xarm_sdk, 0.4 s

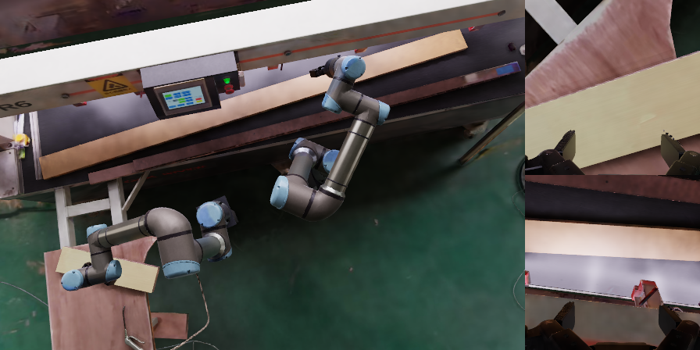R 366 -375 393, 47 -1 -88, 3 100 0, 88. L -56 859 112, -1 7 -100, -81 -59 -3, 88. Camera -140 110 1701, 14 -6 -99, -38 -92 0
right.set_servo_cartesian([365.9, -375.0, 393.0, 179.9, 27.8, 178.2])
right.set_gripper_position(850)
left.set_servo_cartesian([-55.7, 858.6, 112.2, -178.3, 3.5, -53.7])
left.set_gripper_position(850)

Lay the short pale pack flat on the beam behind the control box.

left.set_servo_cartesian([-173.7, 841.0, 60.1, -180.1, 0.3, -36.7])
